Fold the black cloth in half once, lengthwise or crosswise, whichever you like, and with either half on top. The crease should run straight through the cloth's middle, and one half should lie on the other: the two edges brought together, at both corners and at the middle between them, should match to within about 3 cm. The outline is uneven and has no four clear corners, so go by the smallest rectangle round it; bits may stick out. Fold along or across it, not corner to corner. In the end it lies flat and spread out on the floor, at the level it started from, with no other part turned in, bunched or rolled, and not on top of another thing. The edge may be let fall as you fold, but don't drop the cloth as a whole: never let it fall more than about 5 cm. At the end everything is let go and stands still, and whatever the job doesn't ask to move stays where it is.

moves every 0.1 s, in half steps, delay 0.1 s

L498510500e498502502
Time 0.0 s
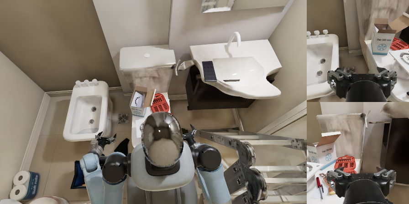C560 R549781364474527593597501526104e582726211 L415782350511559580599500486104e444747209

L492538504496500502500e496510508
L484580505490500503500e489522519
L485618509486504503500e484532529
L494656508482508505500e480538537
L508688502478514507500e478542545
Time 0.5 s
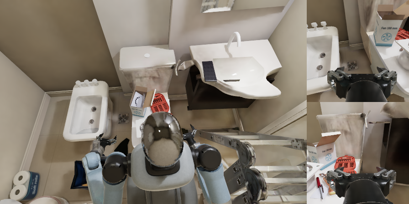C560 R549781364474527593597501526104e582726211 L411804351511567574598504483104e441752214

L526712495471520511500e475546553
L545728486467528514500e473548561
L563732475465538516500e470546567
L568730457463546520500e468544570
L567718439463552522500e468540572
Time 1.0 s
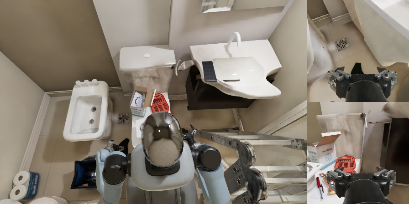C560 R549781364474527593597501526104e582726211 L420854347514585551590510458104e436762227

L560700425465558524500e470534573
L541680414465560526500e470530571
L517654409467560526500e472524569
L495626412471558525500e475520563
L478600417473552521500e477514555
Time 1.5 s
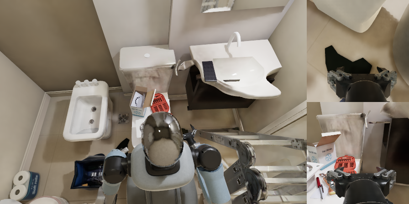C560 R549781364474527593597501526104e582726211 L429902325509599514548508413104e428769244

L472574430477542519500e482510545
L471550448483532515500e486506533
L482528469492520508500e491504520
L489512489496508504500e496500508
L494504500
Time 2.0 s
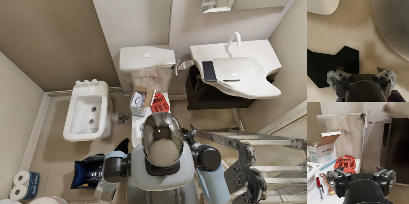C560 R549781364474527593597501526104e582726211 L423913314500600500525500403104e425771252

hold
hold
hold
hold
L500504502500500500460
L500508504500500500460
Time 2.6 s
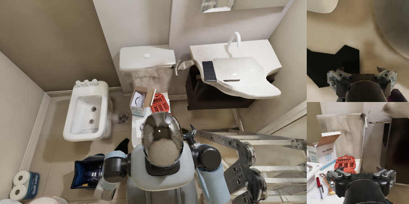C560 R549781364474527593597501526104e582726211 L423913314499600500525500403095e425772253

L500510506500500500460
L502508506502500498460
L500508506502500498464
L500510504500500500476
L500510508500500500490
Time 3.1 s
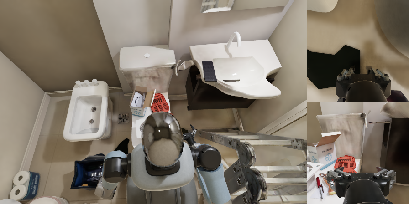C560 R549781364474527593597501526104e582726211 L423916315500600500525500403029e426772255

L502508508
L500508504
L500510504
L500512504
L500508504
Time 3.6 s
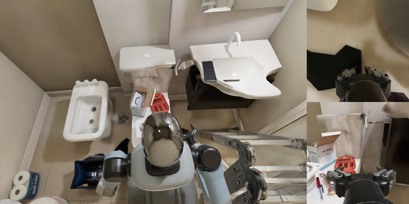C560 R549781364474527593597501526104e582726211 L423918316500600500525500403027e426773258

L502506502
L502508502
L502508502
L500506502
L500506502
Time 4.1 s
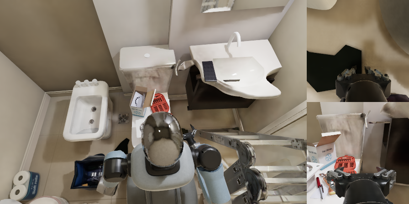C560 R549781364474527593597501526104e582726211 L423920316500600500525500403027e427774259

L502506502
L502506502
L502506502
L502508502
L502508500
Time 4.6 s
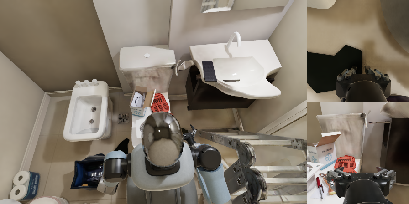C560 R549781364474527593597501526104e582726211 L423921316500600500525500403027e428774261

L500500500
L500500500
hold
hold
L500502498500500500473
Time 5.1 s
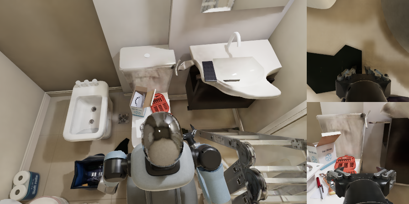C560 R549781364474527593597501526104e582726211 L423921316500600500525500403027e428774261

L500502498500500500473
L500502496498500500483
L502502500500500500492
L502500502500500500492
L502500502500500500492
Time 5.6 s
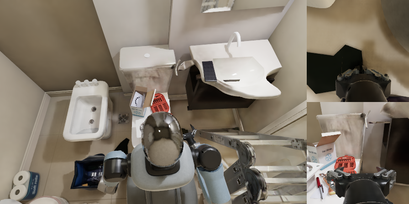C560 R549781364474527593597501526104e582726211 L423922316500600500525500403009e427774260

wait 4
L498474504
L498448506
L493424518
L493414526
L490406546
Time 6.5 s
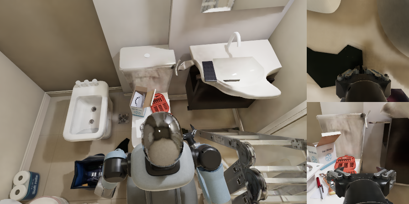C560 R549781364474527593597501526104e582726211 L422911317500600499525499403009e424772256

L487404553
L480412573
L476422585
L471444589
L474462585
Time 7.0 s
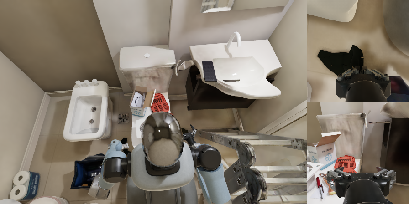C560 R549781364474527593597501526104e582726211 L418889335500600499525500403009e417769257

L478474573
L484486543
L484498547
L481510553
L480508575502500502492
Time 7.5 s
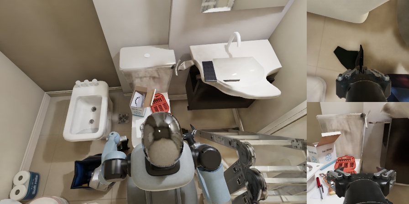C560 R549781364474527593597501526104e582726211 L415887349500600500525500403009e416771269

L486506547
L488518541
L484530547498500504492
L481528557
L488520543
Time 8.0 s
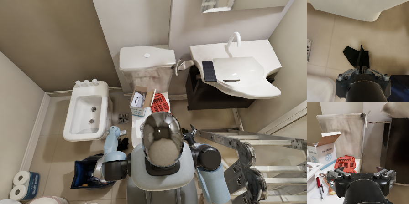C560 R549781364474527593597501526104e582726211 L412891361498600500525500403009e418772282

L487522527
L489524521
L491522520500500502492
L491516516
L495514512
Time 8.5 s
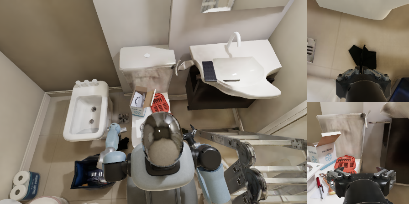C560 R549781364474527593597501526104e582726211 L410896368497600500525501403009e421772293

L493510512
L495510510
L495508510
L496508508500500502492
L493508510
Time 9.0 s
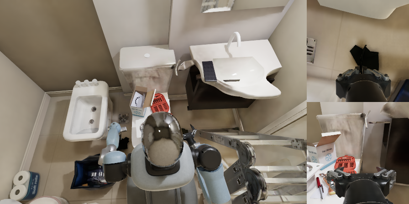C560 R549781364474527593597501526104e582726211 L409899370496600500525500403009e423771298

L496506508
L496502504
hold
hold
hold
L495500514500500500522
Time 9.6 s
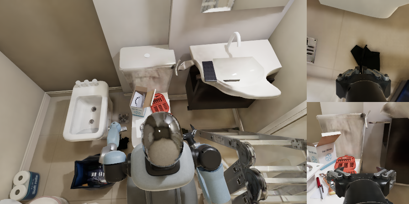C560 R549781364474527593597501526104e582726211 L409900371496600499525500403009e424771302

L493500526500500502522
L492494534500500502533
L494490532500500502520
L491472524500500502512
L495458518
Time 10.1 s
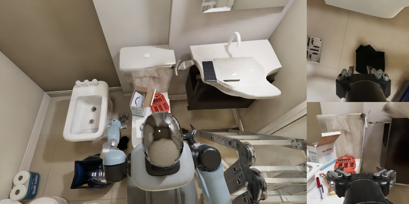C560 R549781364474527593597501526104e582726211 L407897378494600499525500403044e424769305

L496436506
L501420490
L505418480
L509422474
L509456482
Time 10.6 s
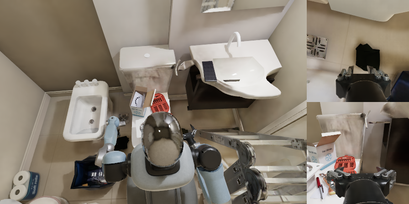C560 R549781364474527593597501526104e582726211 L407879375494600499525500403044e418770296

L502484494
hold
L500500494
L498502494
L498502494
L498500496
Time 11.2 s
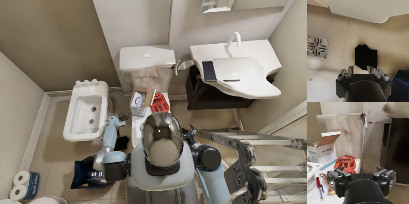C560 R549781364474527593597501526104e582726211 L408877375494600500524501403044e416770291

hold
hold
hold
hold
hold
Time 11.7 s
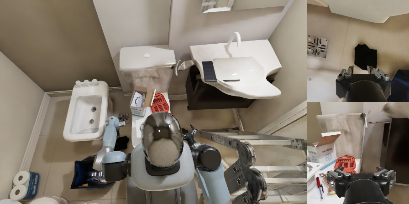C560 R549781364474527593597501526104e582726211 L408877374494600499525501403044e416770291

hold
hold
hold
hold
hold
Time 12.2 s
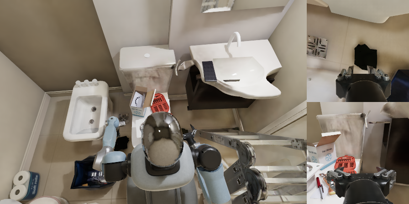C560 R549781364474527593597501526104e582726211 L408877374494600499525501403044e416770291

hold
hold
hold
hold
hold
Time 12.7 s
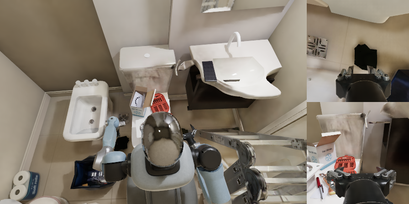C560 R549781364474527593597501526104e582726211 L408877374494600499525501403044e416770291

done
